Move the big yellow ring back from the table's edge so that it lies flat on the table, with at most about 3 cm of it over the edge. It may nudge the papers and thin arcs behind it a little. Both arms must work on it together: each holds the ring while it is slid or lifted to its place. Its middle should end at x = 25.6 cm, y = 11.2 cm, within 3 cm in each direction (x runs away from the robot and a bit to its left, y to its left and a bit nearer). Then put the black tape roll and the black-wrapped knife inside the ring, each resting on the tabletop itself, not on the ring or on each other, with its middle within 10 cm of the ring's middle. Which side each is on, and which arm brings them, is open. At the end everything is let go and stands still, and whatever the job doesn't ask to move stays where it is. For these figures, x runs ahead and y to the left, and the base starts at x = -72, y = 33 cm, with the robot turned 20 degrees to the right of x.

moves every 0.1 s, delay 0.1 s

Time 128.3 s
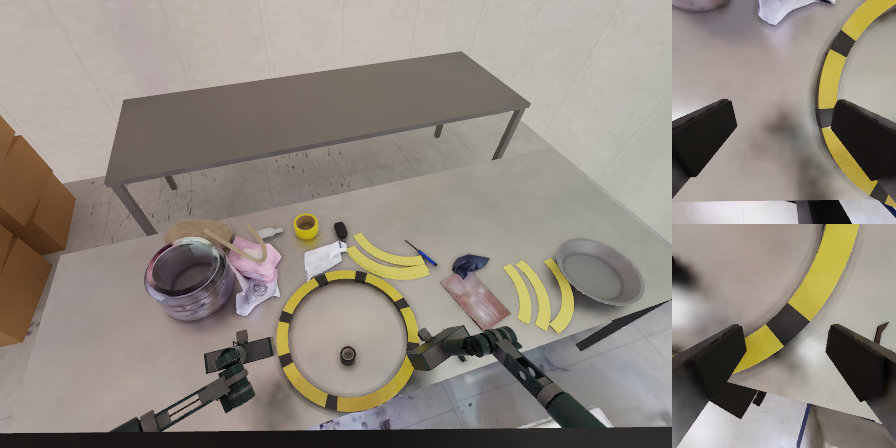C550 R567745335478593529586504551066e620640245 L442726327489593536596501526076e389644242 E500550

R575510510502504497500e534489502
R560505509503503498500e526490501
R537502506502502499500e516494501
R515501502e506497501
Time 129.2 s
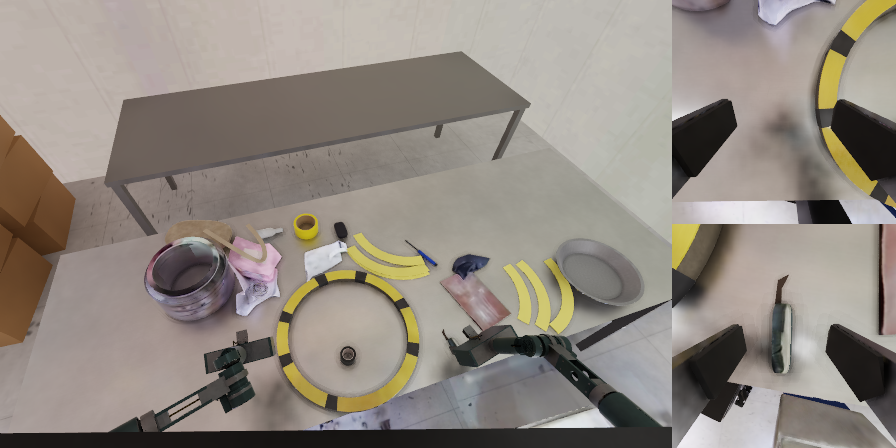C550 R597749339483593533589500546066e634636246 L442726327489593536596501526076e389644242 E500550

R498505501500503499492
R497506501500503500500
R497505501500503500500
R499504500
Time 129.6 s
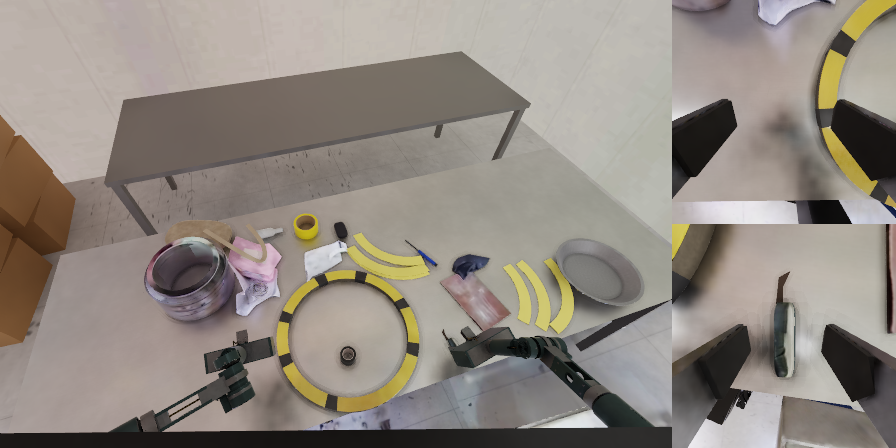C550 R597751339484593534590500543059e632637246 L442726327489593536596501526076e389644242 E500550

R499503501
R500504500
R500503500
R500503501
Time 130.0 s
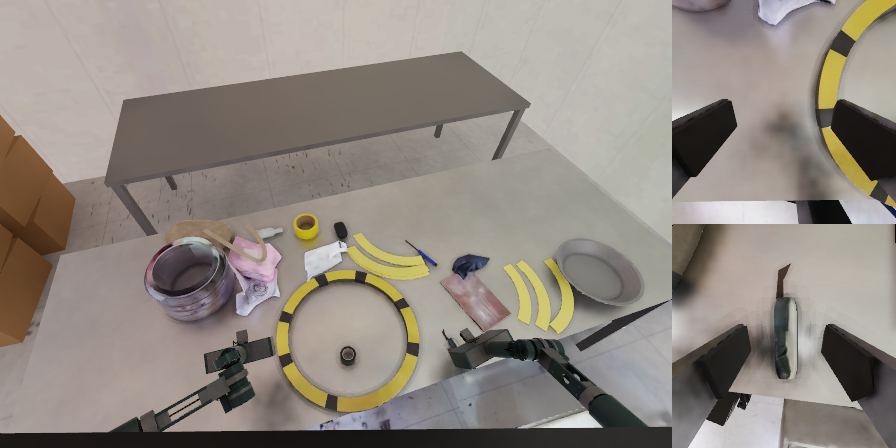C550 R597753338485593533591499542058e630637246 L442726327489593536596501526076e389644242 E500550

R500503501
R500504500
R500504500
R500503500
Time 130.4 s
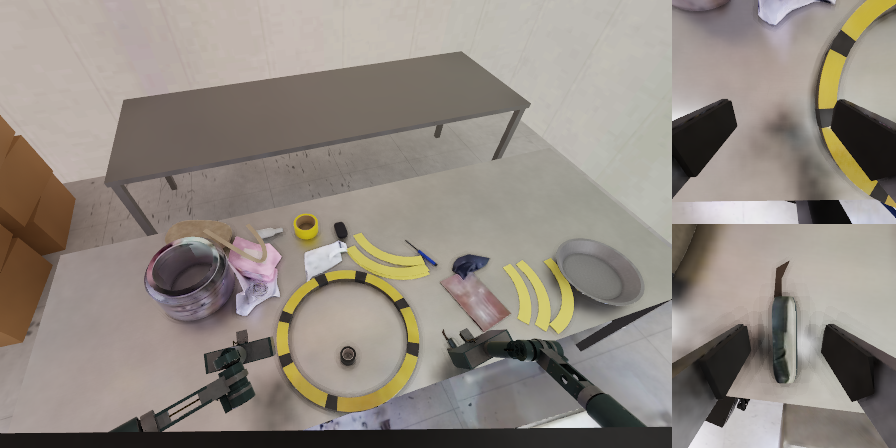C550 R597754338485593534591499542058e630638247 L442726327489593536596501526076e389644242 E500550

R500503500
R500504500
R500504500
R500503500
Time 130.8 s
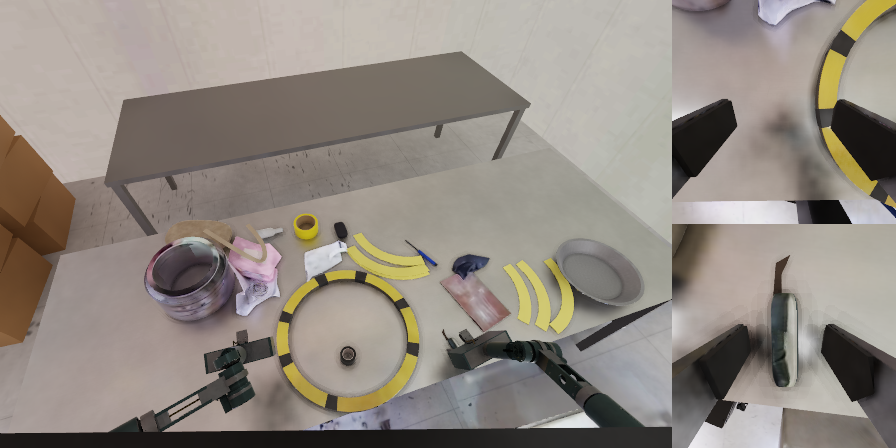C550 R597756338485593534591499542058e629638247 L442726327489593536596501526076e389644242 E500550

hold
hold
hold
hold
R500500500500501500460
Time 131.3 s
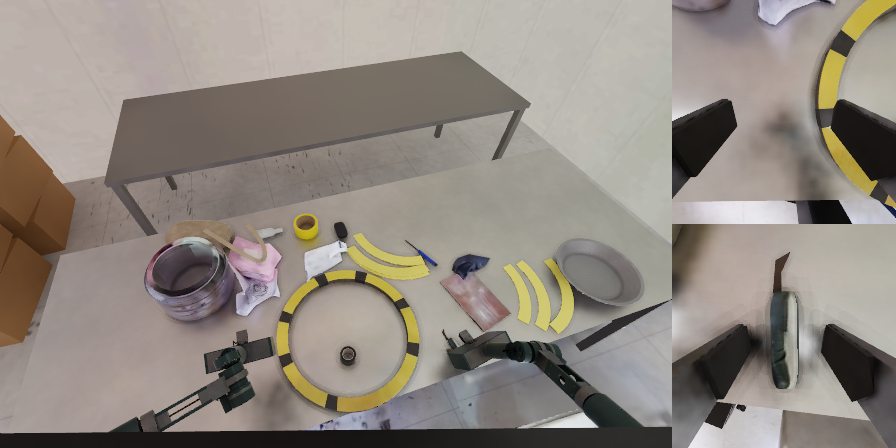C550 R597756338485593534591499542058e628638248 L442726327489593536596501526076e389644242 E500550

R500500500500500500460
R500500500500500500463
R500500500500500500477
R499500500500500500478
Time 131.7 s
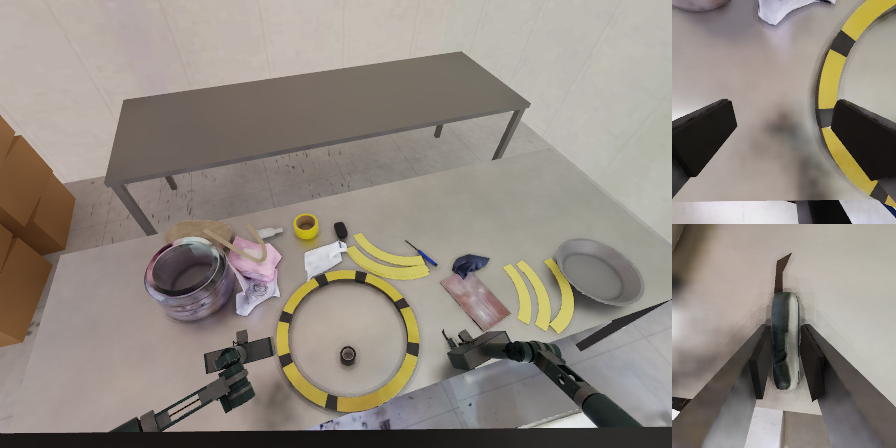C550 R596756338485593534591500542022e628638247 L442726327489593536596501526076e389644242 E500550

R500500500500500500478
R500500500500500500478
R500490500
R500480500
R495468501500495500490
R489458502500490500490
